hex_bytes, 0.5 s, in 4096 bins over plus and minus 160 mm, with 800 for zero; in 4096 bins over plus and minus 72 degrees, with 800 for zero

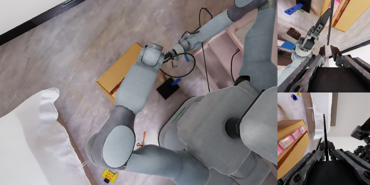R 85 827 278, -87 6 -48, -3 -100 -7, 9. L 107 776 343, 20 86 48, -92 1 38, 18. Camera 1285, 0 99 13, 100 0 0

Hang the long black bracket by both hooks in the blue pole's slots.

800800800800800800FFF7FE82A8368018017FFD1A
